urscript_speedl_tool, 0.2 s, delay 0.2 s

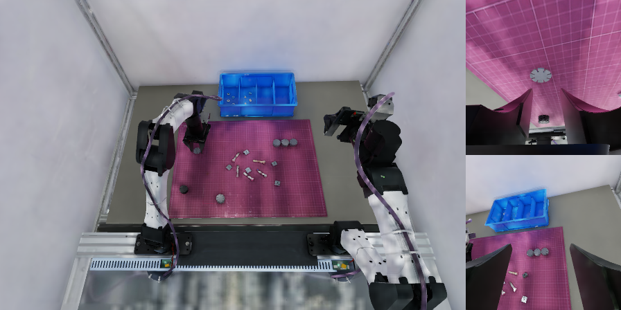R 299 635 464, -6 17 98, 96 28 1, 84. L -192 923 543, 1 100 -4, 98 -2 -21, 38. Camera 957, -4 88 48, 100 4 0

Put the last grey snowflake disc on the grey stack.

speedl(in_tool([0.000, 0.000, 0.000, 0.00, 0.00, 0.00]), a=5) # right
rq_move(0) # right
speedl(in_tool([-0.005, 0.000, 0.001, 0.00, -0.02, -0.01]), a=5) # left
rq_move(139) # left
